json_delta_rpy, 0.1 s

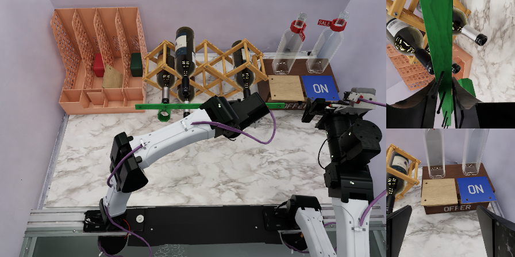R 252 -330 340, 100 -10 0, -10 -100 0, 83. L 298 -16 251, 77 3 -63, -63 -1 -77, 16. Camera -170 42 941, 49 -1 -87, -1 -100 0

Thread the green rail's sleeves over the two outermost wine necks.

{"right": {"grip": 0.97}, "left": {"position": {"x": 2.4, "y": 0.4, "z": -1.9}, "rotation": {"roll": 0.2, "pitch": 0.4, "yaw": 0.0}, "grip": 0.00}}
